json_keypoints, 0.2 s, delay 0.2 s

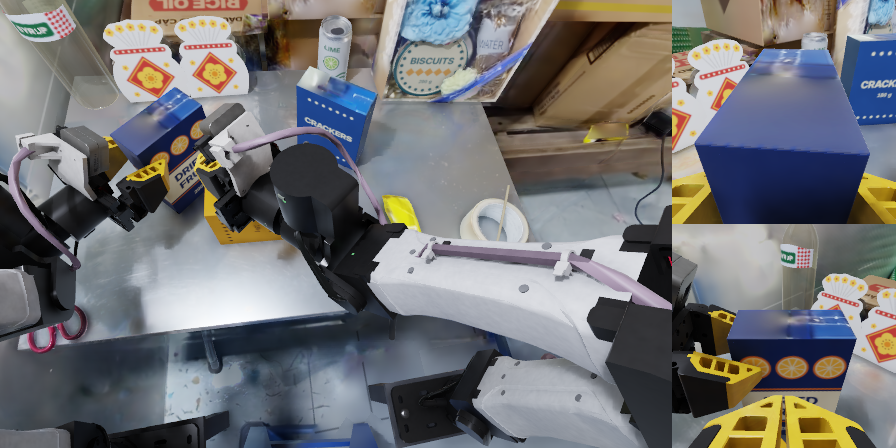R 324 73 181, 71 68 -17, 69 -72 0, 0. L 375 171 128, 75 -65 -11, -66 -76 -1, 50. Camera 59 -8 551, 40 -15 -91, -16 -98 9
{"right": {"points": [238.6, -8.6, 201.2, 317.1, 80.4, 180.8, 330.9, 65.9, 180.8]}, "left": {"points": [284.4, 248.9, 141.4, 351.7, 144.5, 127.9, 397.4, 197.2, 128.7]}}

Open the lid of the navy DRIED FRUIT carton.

{"right": {"points": [251.1, 3.3, 191.3, 329.1, 92.4, 169.5, 343.0, 78.0, 169.5]}, "left": {"points": [266.7, 243.0, 143.1, 336.0, 141.2, 132.0, 375.9, 185.9, 132.3]}}
